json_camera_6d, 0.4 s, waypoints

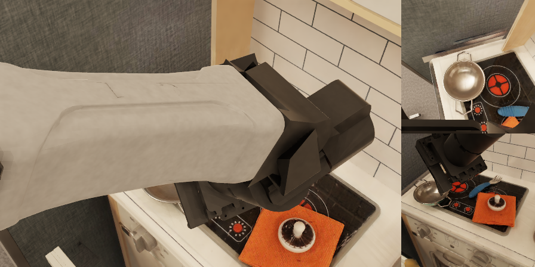R 15 72 584, -32 -2 95, 89 -34 30, 57. Camera 597, 0 -63 -78
{"arm": {"position": [0.015, 0.072, 0.584], "rotation": [-0.312, -0.942, -0.124, 0.894, -0.336, 0.298], "gripper": 0.057}}

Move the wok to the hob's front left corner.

{"done": true}
